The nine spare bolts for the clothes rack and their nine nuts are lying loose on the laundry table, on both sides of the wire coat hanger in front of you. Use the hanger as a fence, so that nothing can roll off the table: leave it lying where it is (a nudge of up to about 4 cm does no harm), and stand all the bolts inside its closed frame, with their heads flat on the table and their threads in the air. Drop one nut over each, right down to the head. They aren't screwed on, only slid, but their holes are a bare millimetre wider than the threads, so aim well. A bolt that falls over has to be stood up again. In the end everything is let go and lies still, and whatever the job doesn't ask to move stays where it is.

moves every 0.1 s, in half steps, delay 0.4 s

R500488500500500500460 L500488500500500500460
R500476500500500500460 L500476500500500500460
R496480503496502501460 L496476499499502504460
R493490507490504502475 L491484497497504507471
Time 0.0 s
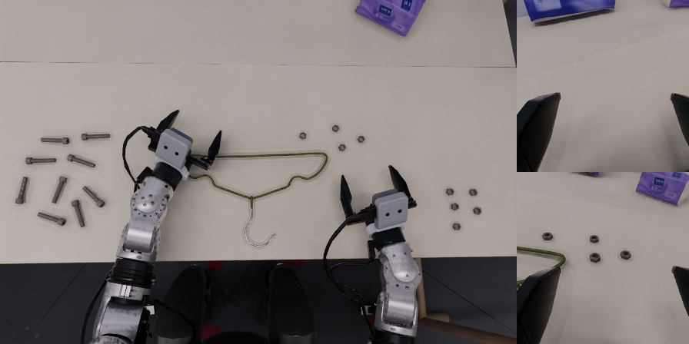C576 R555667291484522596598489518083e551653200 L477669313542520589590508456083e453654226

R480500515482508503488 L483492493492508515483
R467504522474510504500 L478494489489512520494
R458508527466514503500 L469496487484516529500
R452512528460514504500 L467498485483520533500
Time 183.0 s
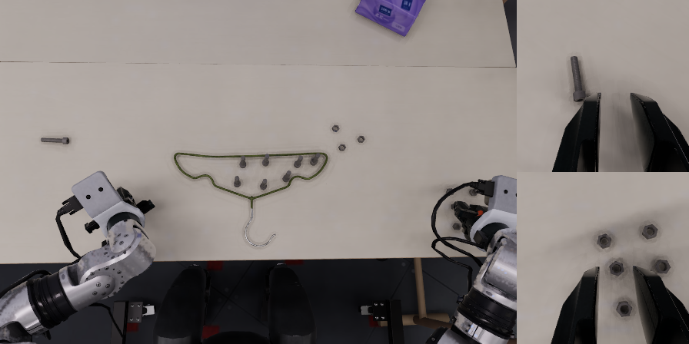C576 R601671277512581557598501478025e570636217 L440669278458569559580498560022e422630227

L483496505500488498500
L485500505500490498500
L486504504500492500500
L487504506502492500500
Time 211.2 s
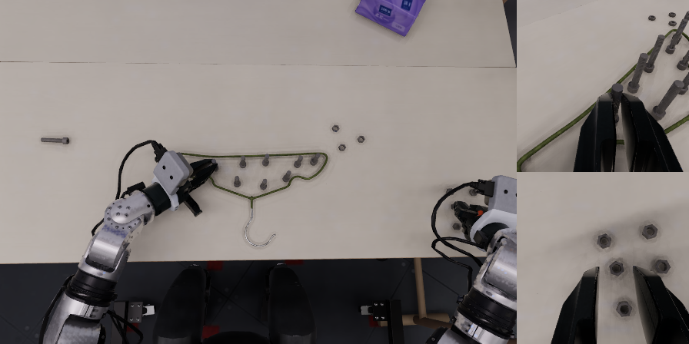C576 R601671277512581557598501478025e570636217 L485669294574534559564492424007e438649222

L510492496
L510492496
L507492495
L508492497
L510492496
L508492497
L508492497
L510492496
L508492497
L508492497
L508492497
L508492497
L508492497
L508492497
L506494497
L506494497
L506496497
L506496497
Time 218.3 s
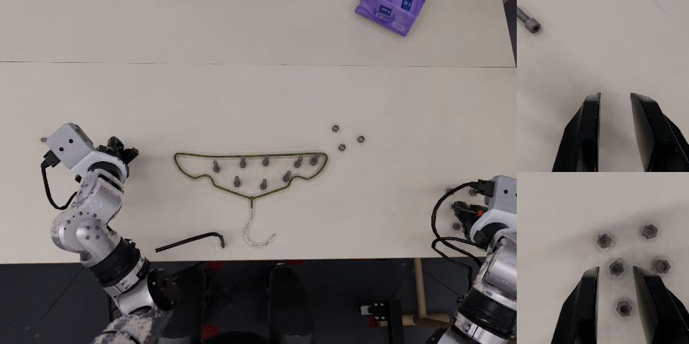C576 R601671277512581557598501478025e570636217 L438667301478568570573464558022e463650237

L476494514491474495500
L473496510491476497500
L473492510492478499500
L472488513492476499500
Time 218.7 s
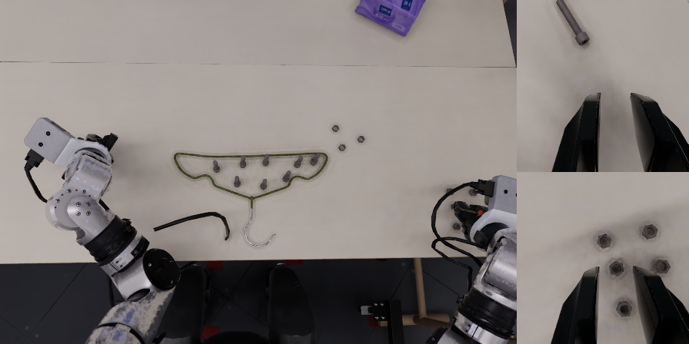C576 R601671277512581557598501478025e570636217 L429668301465577554553469579022e463646244

L482490511494484501500
L486490512496486501500
L486488512498488502500
L484484515498488502500
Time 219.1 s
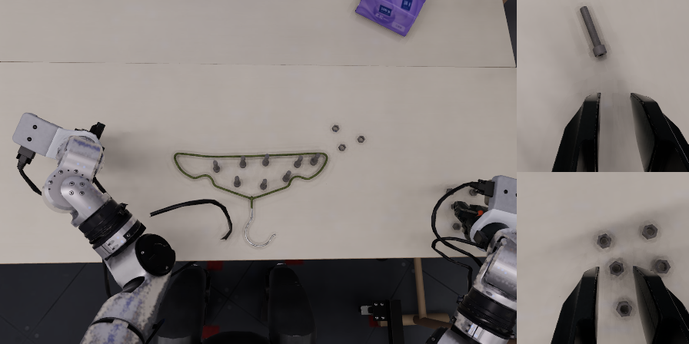C576 R601671277512581557598501478025e570636217 L424669302460581542539473588022e462642248

L484484513498488502500
L486484514498490502500
L488486512498490502500
L492486511501494504500
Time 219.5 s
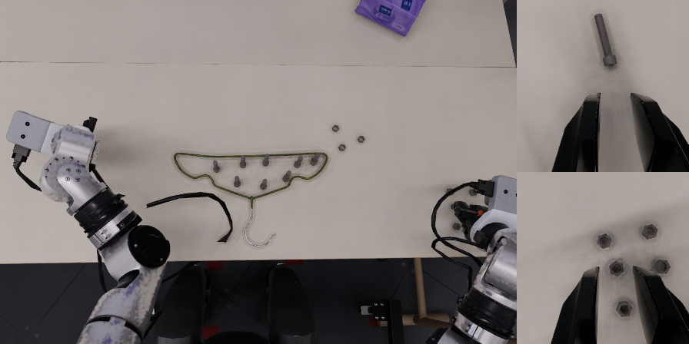C576 R601671277512581557598501478025e570636217 L421670302458584535529476593022e461639251

L496484511
L498480512
L500480512
L500480512
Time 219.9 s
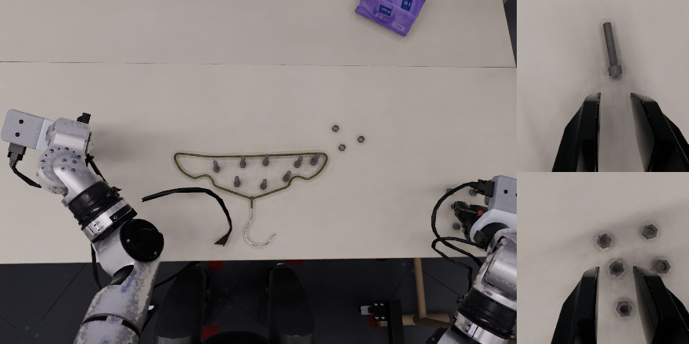C576 R601671277512581557598501478025e570636217 L419671302457586529523479595022e459637253

L500480512
L500480512
L500480514
L498482511
L499488508
L499492506
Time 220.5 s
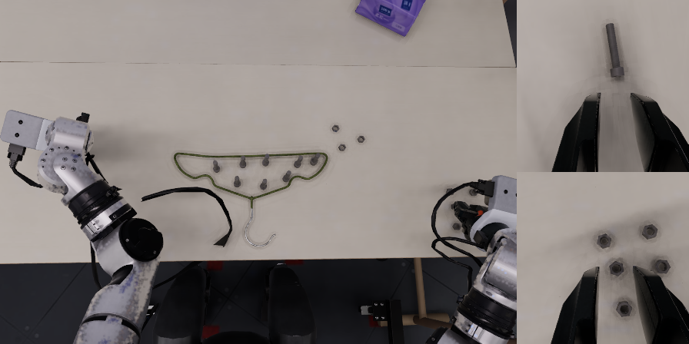C576 R601671277512581557598501478025e570636217 L419671302457586529521479595022e459637253

L499492506
L499492506
L499492506
L499492506
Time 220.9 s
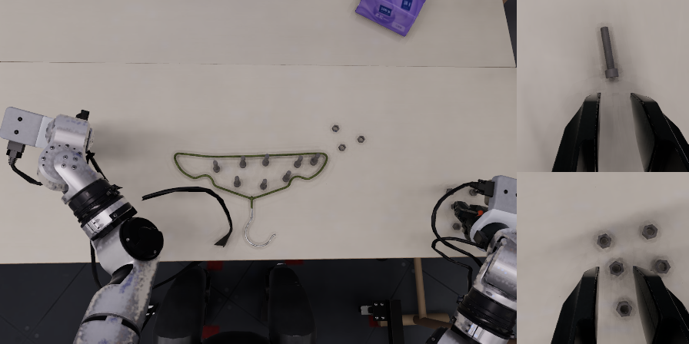C576 R601671277512581557598501478025e570636217 L419670303456585529522479595022e459636253

L501494504
L500496502
hold
hold
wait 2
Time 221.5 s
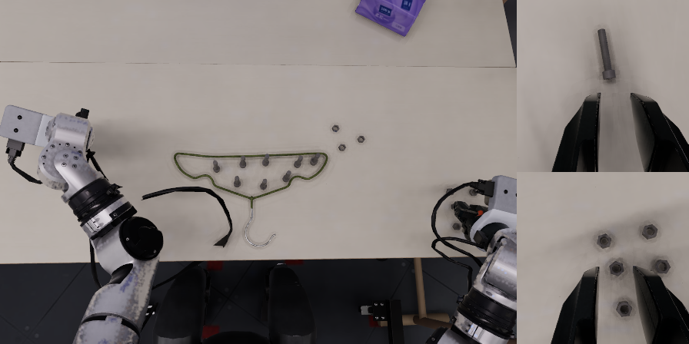C576 R601671277512581557598501478025e570636217 L419669304455584530522478595022e459636253

L492506503
L487514506
L483522509
L483528507
L483530505498502498500
L483530505
L488536500
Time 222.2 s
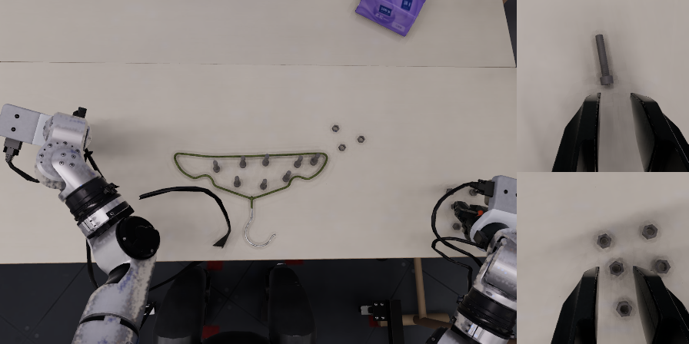C576 R601671277512581557598501478025e570636217 L417670305455584531523477595022e458635254

L493542497
L497538496
L495532495
L497522492
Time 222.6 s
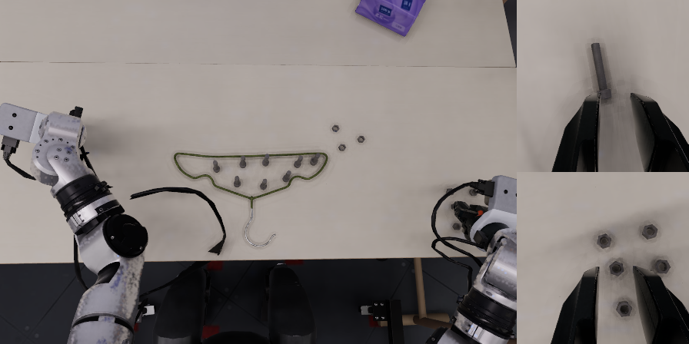C576 R601671277512581557598501478025e570636217 L414673307456584531524477594022e454634254

L495514493
L495508493
L497510492
L497508492498498500478
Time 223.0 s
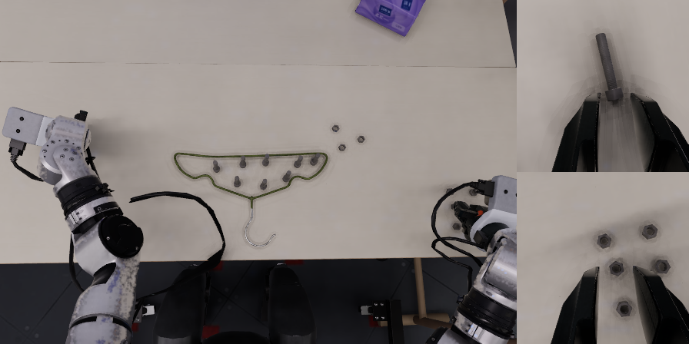C576 R601671277512581557598501478025e570636217 L414678307457584531524477594022e453634253

L497508492498498500478
L497508492498500500487
L499508492498500500487
L499508492498500500487
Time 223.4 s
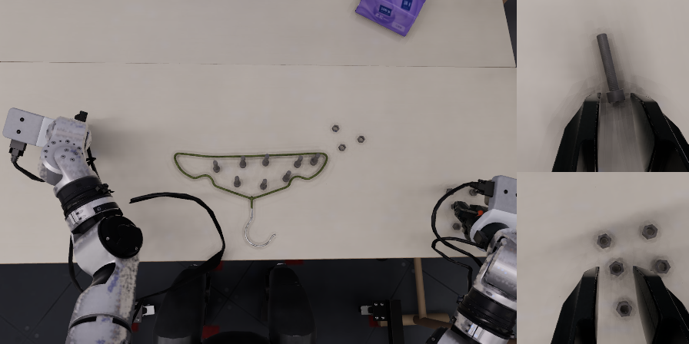C576 R601671277512581557598501478025e570636217 L414679307456584532524477594018e453634253

L499484492
L499460492
L497466494
L500482500
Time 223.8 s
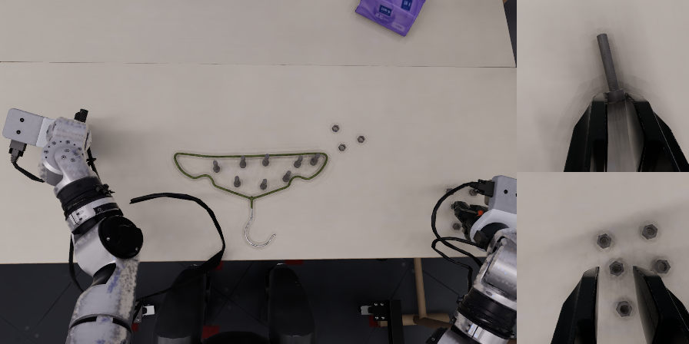C576 R601671277512581557598501478025e570636217 L414679307456584532524477594013e453635253

hold
hold
hold
L500494490500506498490
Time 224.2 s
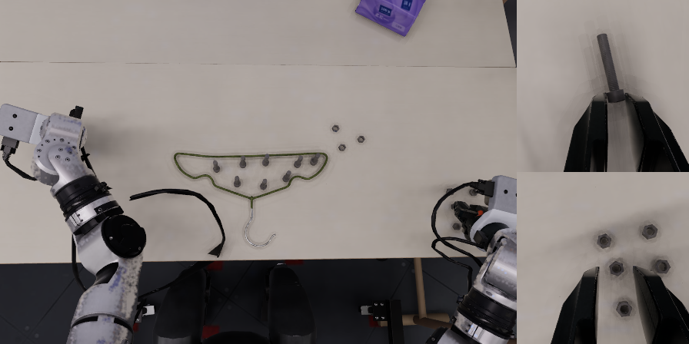C576 R601671277512581557598501478025e570636217 L413674306455584531525479595013e454634254

L501486482500516498490
L501484467500530498490
L501488457500540498490
L505486453500546500490
L507484454500548500490
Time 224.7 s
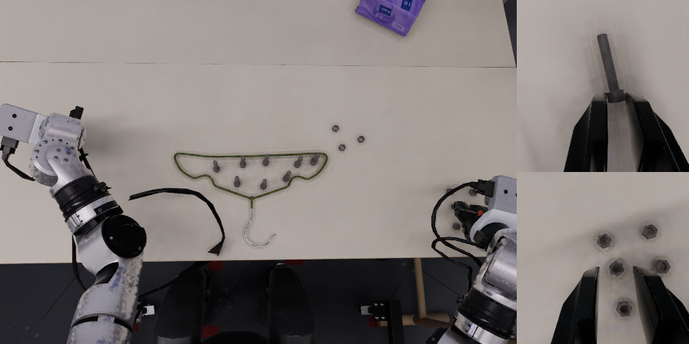C576 R601671277512581557598501478025e570636217 L414673305456584531526479594013e454635253

L507486454502546500490
L505490453500546500490
L507498452500546498490
L505502453500548498490
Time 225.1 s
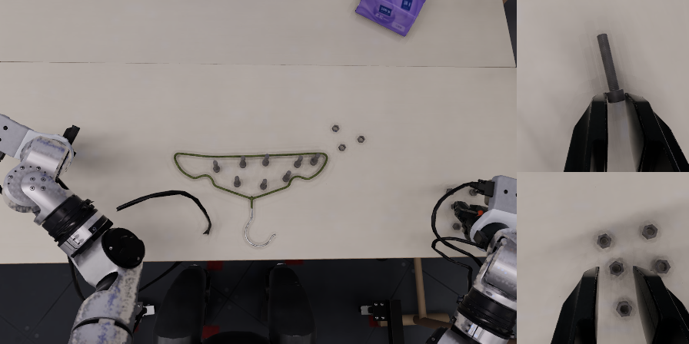C576 R601671277512581557598501478025e570636217 L414670298464585540546479586013e452640249

L511502458503550495490
L520502462503550493490
L520500460503548493490
L516500459503548493490
